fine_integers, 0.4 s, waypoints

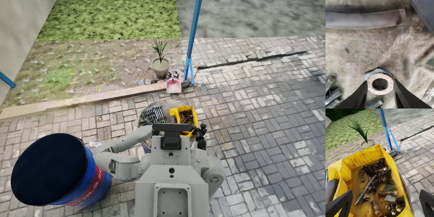R 439 -255 154, 93 0 -36, -11 -95 -28, 89. L 375 109 18, 0 0 -100, -94 35 0, 35. Camera -154 37 1460, 50 1 -86, 2 -100 1
43910,-25488,15424,-24345,3806,-16626,8884,37487,10932,1751,-17910,25810,-39,3471

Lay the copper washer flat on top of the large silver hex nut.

43910,-25488,15424,-24345,3806,-16626,8884,37406,10650,1560,-17764,25960,-4,4648
